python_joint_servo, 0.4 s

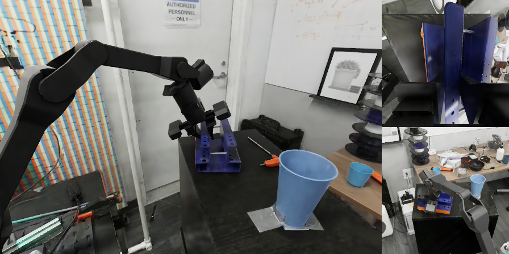R joints 17 127 113 -52 12 -46, 515 123 54, 45 -8 -89, 77 -47 43, 14. Camera 227 -304 337, 43 80 -43, 88 -48 -1
arm.servo_j([0.302, 2.221, 1.973, -0.899, 0.203, -0.806])
arm.gripper.move(0.014)

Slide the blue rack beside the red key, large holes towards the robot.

arm.servo_j([0.279, 2.222, 1.989, -0.926, 0.170, -0.817])
arm.gripper.move(0.039)
